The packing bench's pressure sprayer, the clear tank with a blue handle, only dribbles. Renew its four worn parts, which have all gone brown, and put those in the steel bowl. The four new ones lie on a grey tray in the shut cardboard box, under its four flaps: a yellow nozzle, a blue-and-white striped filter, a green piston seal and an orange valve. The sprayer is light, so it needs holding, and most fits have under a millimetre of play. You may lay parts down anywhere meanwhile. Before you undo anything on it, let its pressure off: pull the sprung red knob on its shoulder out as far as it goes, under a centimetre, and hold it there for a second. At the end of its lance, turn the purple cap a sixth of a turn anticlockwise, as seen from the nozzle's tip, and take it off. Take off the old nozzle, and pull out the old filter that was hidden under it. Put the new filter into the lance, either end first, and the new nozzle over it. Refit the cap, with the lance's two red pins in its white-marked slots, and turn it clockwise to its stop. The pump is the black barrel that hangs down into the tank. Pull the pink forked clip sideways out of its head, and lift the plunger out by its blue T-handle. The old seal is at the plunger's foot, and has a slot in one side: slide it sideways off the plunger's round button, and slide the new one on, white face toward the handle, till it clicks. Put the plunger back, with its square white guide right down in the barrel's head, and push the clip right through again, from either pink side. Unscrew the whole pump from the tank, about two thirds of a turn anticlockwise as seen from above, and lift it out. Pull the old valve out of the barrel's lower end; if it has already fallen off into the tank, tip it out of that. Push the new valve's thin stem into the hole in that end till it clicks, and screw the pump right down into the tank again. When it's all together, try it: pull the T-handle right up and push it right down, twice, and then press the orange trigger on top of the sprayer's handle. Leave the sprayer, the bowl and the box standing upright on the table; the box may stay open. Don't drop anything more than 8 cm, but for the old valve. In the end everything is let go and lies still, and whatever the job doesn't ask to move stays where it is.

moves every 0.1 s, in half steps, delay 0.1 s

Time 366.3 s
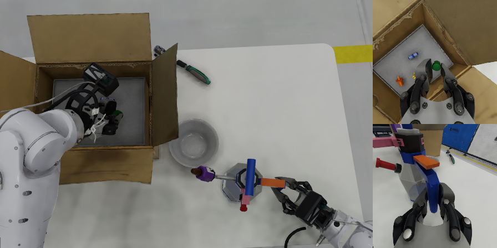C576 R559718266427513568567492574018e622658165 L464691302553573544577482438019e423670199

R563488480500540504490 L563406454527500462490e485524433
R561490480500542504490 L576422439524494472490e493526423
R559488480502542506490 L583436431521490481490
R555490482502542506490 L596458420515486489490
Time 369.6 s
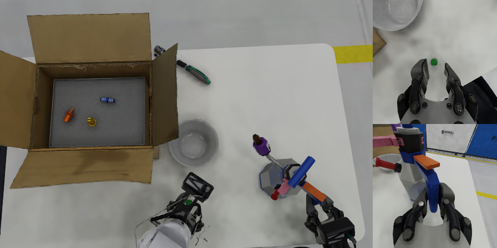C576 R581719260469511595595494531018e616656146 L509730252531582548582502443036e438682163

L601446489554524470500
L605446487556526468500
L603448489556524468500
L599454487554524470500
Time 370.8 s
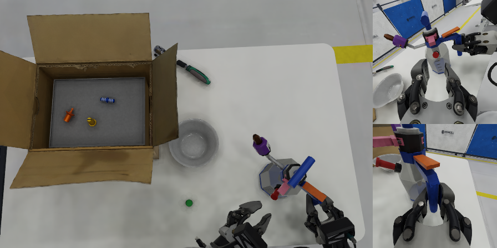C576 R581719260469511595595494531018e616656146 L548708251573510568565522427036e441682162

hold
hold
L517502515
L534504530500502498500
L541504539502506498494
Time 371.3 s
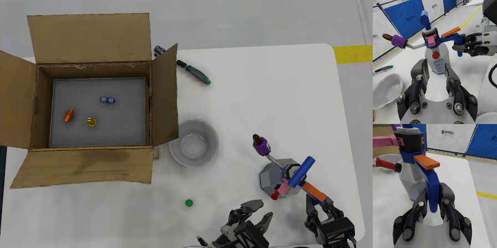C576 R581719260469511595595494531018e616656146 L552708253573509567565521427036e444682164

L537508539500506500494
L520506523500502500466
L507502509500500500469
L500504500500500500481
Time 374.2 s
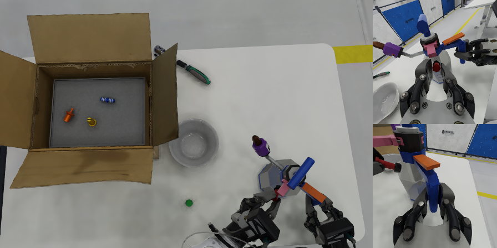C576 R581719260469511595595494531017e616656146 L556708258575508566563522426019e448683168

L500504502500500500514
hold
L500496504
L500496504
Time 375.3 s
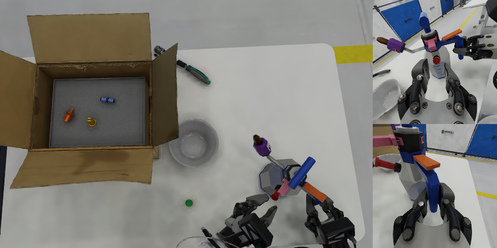C576 R580719260466511593594495534017e618655148 L550710252576515563559525423033e441682167

R511480521502468500490 L468444494508524537505
R512480529504464500490 L470444498508528537505
R514484533504464498490 L472446504510532535507
R510486533504464498490 L471446510510532533500
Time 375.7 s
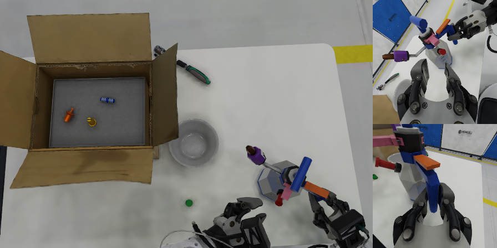C576 R581718263444512582582495557017e624653156 L544701251581534547533540415038e430679174

R508486535504464500490 L473448516512534531506
R508486537504464500490 L475450518512536529500
R505488538504466500490 L474456526514536527507
R503490538504466500490 L474462528514536527505
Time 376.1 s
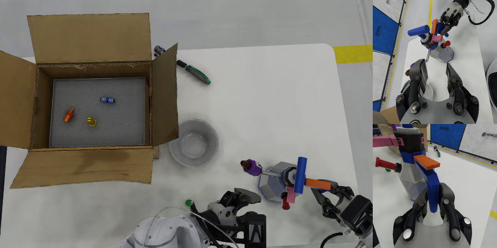C576 R582718267424513564564496577017e627654169 L539692253582549529500550414045e425674189

R502494532504476500490 L476472532514538525507
R504496528506488502490 L477478537516538525505
R501500516504494502490 L481488539516538523506e477422603
R497506510 L485494539517540521500e479408605
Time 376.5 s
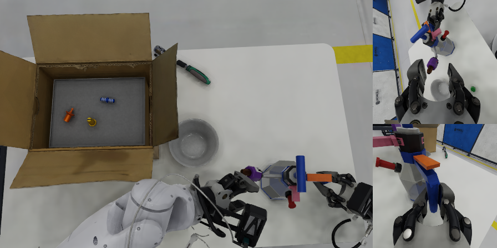C576 R582719271417512554554494584017e626656179 L536686259579560511468557424052e423664206

R498504506 L481512545516540523500
L483522545516540523500
L489528541515536519500
L491532540513534517500e519404569
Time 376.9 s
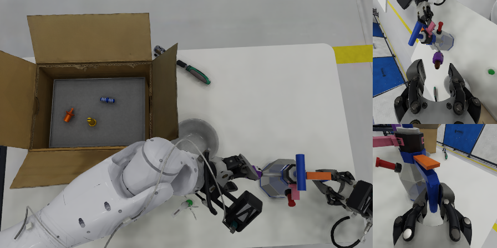C576 R582719272417511554554494584017e625657181 L534689268571570496439559447054e422647223

L492524524507518511500e511434543
L489514513503504508500
L496508500
hold
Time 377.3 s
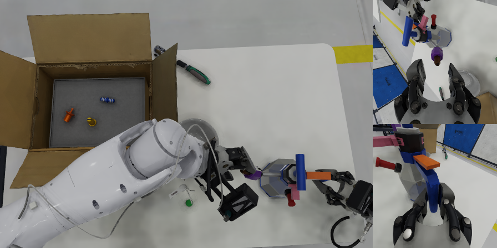C576 R582719272417511554554494584017e625657181 L533691270568573494434558452054e424640229

hold
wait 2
L518520497
L536540496
L545552493498502500493
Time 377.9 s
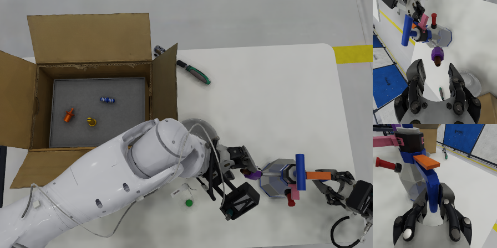C576 R582719272417511554554494584017e625657181 L536694270568573494434558452054e427640230

L540554495498500500493e541500513
L522534497500500500460e523492512
L502516500502500504460
L498502504500500502463
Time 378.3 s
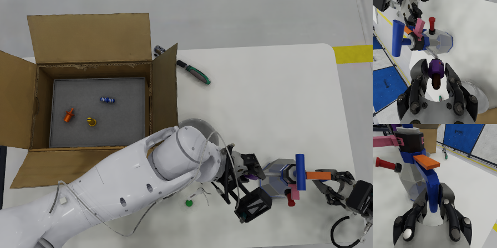C576 R582719272417511554554494584017e625657181 L542701269568573493434557452035e432641231

L498500504500500500467
L498500504500500500467
L498502504502498500467
L498502502
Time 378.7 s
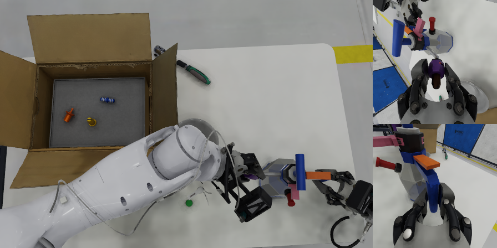C576 R582719272417511554554494584017e625657181 L542701269568573493434557452035e432641231

L498500502
L498500500
hold
L500500502486486501490
L500500502472470502490
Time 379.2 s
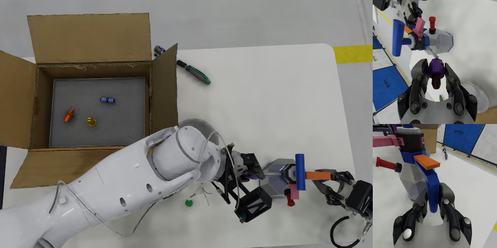C576 R582719272417511554554494584017e625657181 L542701269568573493437553443035e432644230

L500500502464458502490
L500500502460452501490e499526484
L498500502456452501490e499514490
L496502502458452503490
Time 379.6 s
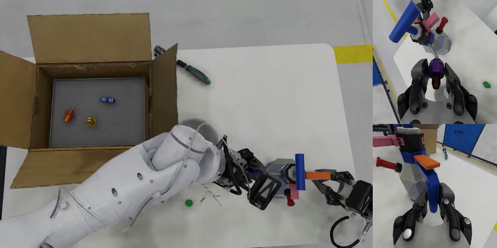C576 R582719272417511554554494584017e625657181 L542701269570572495462530413035e433649227

L498502502458452503490
L498502500458452503490
L498502500464458502490e496502498
L496502500470466502490e496498500
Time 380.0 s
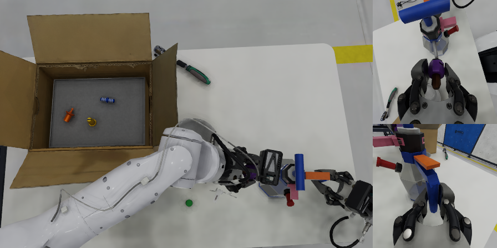C576 R582719272417511554554494584017e625657181 L542701270571571497490505401035e433651225

L482486499484484503490
L470470500496496502490
L462462501
L460462501
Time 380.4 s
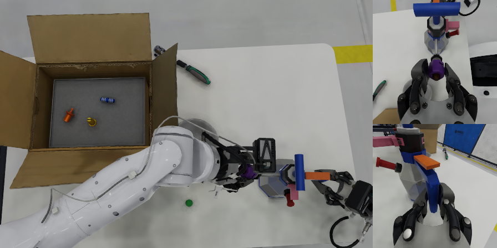C576 R582719272417511554554494584017e625657181 L537696270571571497498497400035e428649225

L462462501
L464462502
L486472497
L500486498
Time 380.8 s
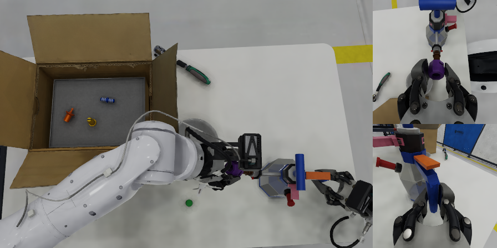C576 R582719272417511554554494584017e625657181 L530690271570572498499498400035e423647225

L504496494
L504496496
L504496496
L504496496
L504496496
L502498496
hold
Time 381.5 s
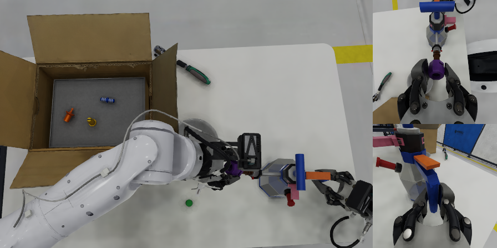C576 R582719272417511554554494584017e625657181 L530689270570571497498498400035e422646225

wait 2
L504496500
L506492500
L486470503498498500490
L464452506496494502490
L434428522486478505490
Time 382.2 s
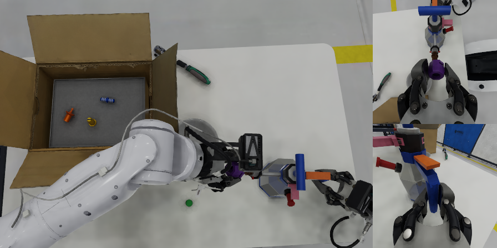C576 R582719272417511554554494584017e625657181 L528684270570572496499496400035e420643225

L420414529473464508490
L407424538471452508490
L403440540471446508490
L401474537471442508490
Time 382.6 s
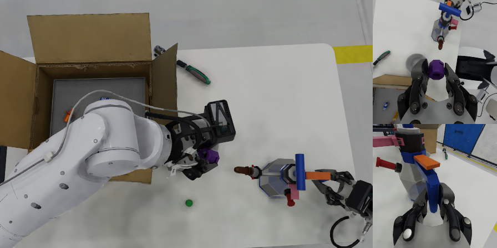C576 R582719272417511554554494584017e625657181 L507670277565576504537473411035e410636222

L405494540475442508490
L407528538475440510490
L409546538475440510490
L411570538475440514490
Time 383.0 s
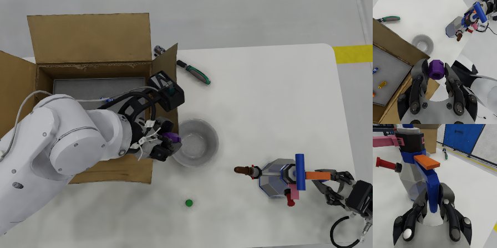C576 R582719272417511554554494584017e625657181 L491674284557581515568464436035e404634218

L411584540475440518490
L415596538474444524490
L417602538472446530490
L427598537473452538490
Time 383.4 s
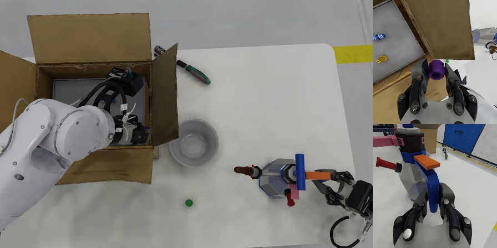C576 R582719272417511554554494584017e625657181 L474692292534592518592470476035e406635219

L429592537475456544490
L444578530479466541490
L452572525481474537490e571480551
L469556516488486523490e550484533
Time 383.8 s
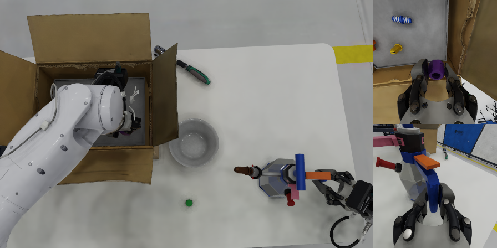C576 R582719272417511554554494584017e625657181 L463708298504600508600496503035e417635227

L477544508495494514490
L488544503498496506490
L498550500
L498536496500500500515
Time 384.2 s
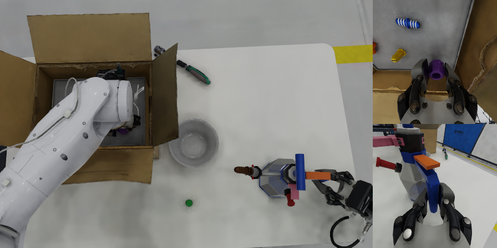C576 R582719272417511554554494584017e625657181 L461717299498600506600501506035e423635230

L496514498500500500515
L496502500500500500513
hold
hold
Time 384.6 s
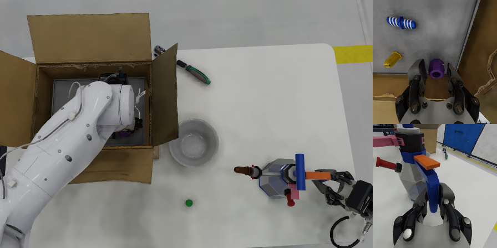C576 R582719272417511554554494584017e625657181 L461718299498600506600501505048e423636230

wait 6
L500468498
L498436496
L478428501512506507500
L458440499521510511500
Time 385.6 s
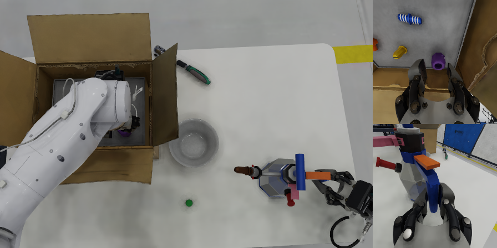C576 R582719272417511554554494584017e625657181 L458709299497600509600503505048e417633228

L426472499526512506489
L408492502528514500489e410486438
L388508502529516510488e418492432
L388512500529520522493
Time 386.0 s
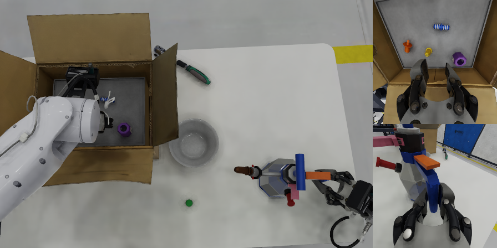C576 R582719272417511554554494584017e625657181 L436706301491594533599511495035e402629218

L416510498523518522500
L436508496517514521500
L472504498509508513500
L494504496
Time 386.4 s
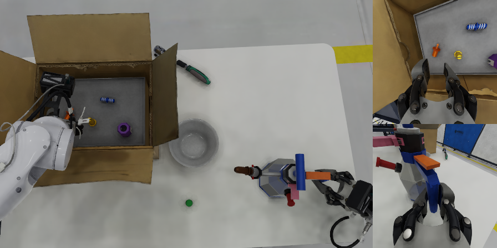C576 R582719272417511554554494584017e625657181 L424707301483589543597524490033e395628211

L504502498
L504502498
L504502498
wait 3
L497516508496502500500
L495530514494504500500
L489538517494502500500
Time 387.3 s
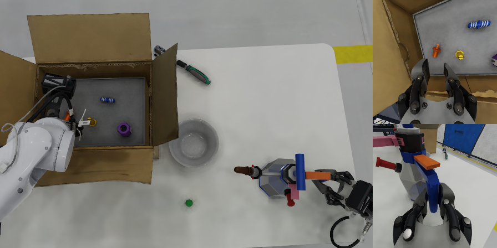C576 R582719272417511554554494584017e625657181 L424710303484590541596523487033e397630213

L487540517494502502500
L487538517494502502500
L489538517492504501500
L491522511496502500468
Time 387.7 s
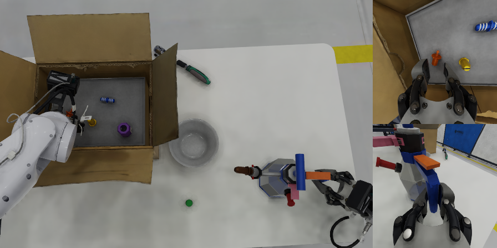C576 R582719272417511554554494584017e625657181 L423717306485591538596523483033e400632215

L494508504498498500468
L496500500500498500480
L496502498498500500488
L496502498498500500488
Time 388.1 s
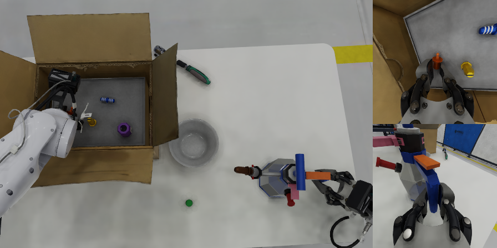C576 R582719272417511554554494584017e625657181 L423718307485591538596523483014e401632216

L498502498498500500488
L496502498
L496502498
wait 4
L503474486
L510446475
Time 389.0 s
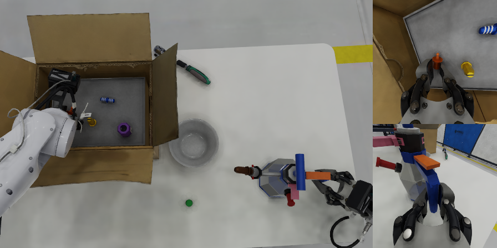C576 R582719272417511554554494584017e625657181 L422717305484592536596523483014e399631214

L522414467511502489490
L533398464520504475490
L535386450525504462490
L546376443531506454490
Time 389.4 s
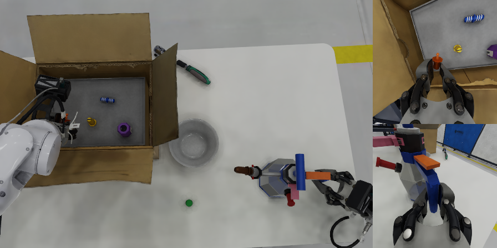C576 R582719272417511554554494584017e625657181 L428696295503588547599505484014e388624199

L550380437529508454490
L559392434525510456490
L571400435521512455490
L577406431519512457490
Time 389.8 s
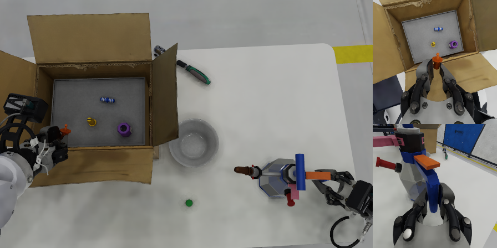C576 R582719272417511554554494584017e625657181 L440676281533574559594475477014e380618179

L589422432513514461490
L597440430508516464490
L609462435502516472490
L612480437498514476490
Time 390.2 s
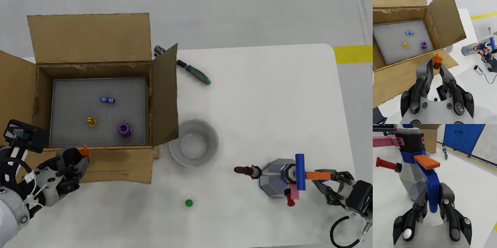C576 R582719272417511554554494584017e625657181 L456666269553562558585457469014e379615171

L622504442493516482490
L622522446489514489490
L619540456486512495490
L615552462486512499490e528584584
